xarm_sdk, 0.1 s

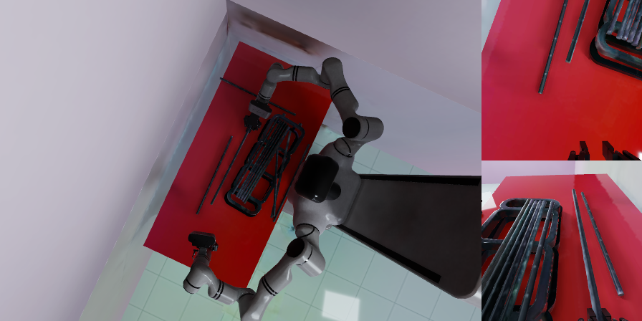R 352 -134 70, 3 68 -73, 100 -3 1, 12. L 300 407 174, 3 -10 -99, -96 -27 -1, 25. Camera 302 68 1326, 2 -4 -100, -91 -42 0
right.set_servo_cartesian([351.7, -134.2, 70.5, 179.6, -43.3, 88.4])
right.set_gripper_position(153)
left.set_servo_cartesian([299.9, 406.7, 174.0, -179.7, -6.1, -74.1])
left.set_gripper_position(329)

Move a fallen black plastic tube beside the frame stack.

right.set_servo_cartesian([349.5, -128.7, 39.0, 180.0, -43.4, 87.8])
right.set_gripper_position(0)
left.set_gripper_position(333)
